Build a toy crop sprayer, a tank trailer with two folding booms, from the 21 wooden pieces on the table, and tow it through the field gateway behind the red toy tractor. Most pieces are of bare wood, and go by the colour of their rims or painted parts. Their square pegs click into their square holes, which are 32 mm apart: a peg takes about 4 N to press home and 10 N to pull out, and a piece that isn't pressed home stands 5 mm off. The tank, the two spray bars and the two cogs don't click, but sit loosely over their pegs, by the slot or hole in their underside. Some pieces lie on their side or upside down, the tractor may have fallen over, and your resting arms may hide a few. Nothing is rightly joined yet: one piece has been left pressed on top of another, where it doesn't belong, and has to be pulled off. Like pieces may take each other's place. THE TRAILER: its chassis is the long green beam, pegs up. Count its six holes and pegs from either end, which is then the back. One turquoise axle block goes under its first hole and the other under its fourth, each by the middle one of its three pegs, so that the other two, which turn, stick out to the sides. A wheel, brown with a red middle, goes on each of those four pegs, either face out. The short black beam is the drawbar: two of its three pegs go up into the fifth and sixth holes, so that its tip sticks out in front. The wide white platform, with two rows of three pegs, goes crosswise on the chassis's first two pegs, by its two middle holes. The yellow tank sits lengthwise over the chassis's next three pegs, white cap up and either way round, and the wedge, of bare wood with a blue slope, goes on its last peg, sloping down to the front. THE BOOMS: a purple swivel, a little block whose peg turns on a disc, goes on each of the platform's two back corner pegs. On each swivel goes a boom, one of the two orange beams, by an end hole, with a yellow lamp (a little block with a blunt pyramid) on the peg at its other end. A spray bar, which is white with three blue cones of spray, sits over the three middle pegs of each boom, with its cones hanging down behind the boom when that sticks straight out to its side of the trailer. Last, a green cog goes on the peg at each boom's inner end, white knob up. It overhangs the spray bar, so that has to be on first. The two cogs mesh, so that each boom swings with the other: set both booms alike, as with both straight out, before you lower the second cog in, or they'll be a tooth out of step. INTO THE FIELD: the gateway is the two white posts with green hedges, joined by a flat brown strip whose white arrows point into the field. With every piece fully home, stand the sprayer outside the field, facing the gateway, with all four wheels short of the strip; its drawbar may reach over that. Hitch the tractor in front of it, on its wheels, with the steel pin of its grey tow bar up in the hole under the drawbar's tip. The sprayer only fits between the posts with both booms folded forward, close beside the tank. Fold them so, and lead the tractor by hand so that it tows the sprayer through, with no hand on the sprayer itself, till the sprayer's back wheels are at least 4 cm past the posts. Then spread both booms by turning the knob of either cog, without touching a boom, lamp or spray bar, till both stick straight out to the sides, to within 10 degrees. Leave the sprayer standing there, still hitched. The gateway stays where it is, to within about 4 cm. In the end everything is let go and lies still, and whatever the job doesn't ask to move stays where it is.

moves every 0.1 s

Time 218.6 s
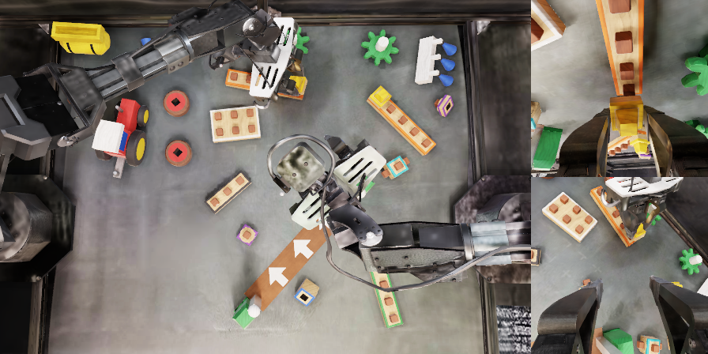C583 R520676279479571568570463561045 L510709315540590485525505597030

L498509502
L499507502
L500505502
L499506503
L499506503
L499505503
L499506503
L500505503
L500505502
L500505502
L499506503
L499505502
L500506504500499499490
L501508505501499499490
